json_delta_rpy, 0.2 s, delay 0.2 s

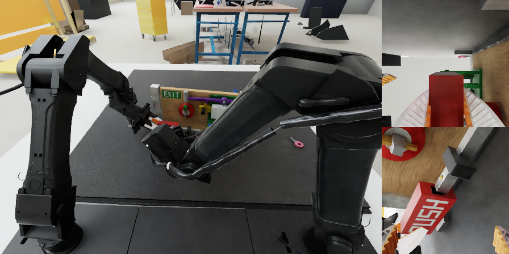R 286 49 90, 91 9 -40, -33 -43 -84, 68. L 373 125 70, -16 -86 -48, 98 -18 0, 20. Camera -123 -2 487, 76 2 -65, 2 -100 0

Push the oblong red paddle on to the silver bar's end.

{"left": {"position": {"x": 0.4, "y": 0.4, "z": 0.9}, "rotation": {"roll": 0.2, "pitch": -0.2, "yaw": 0.0}, "grip": 0.05}}
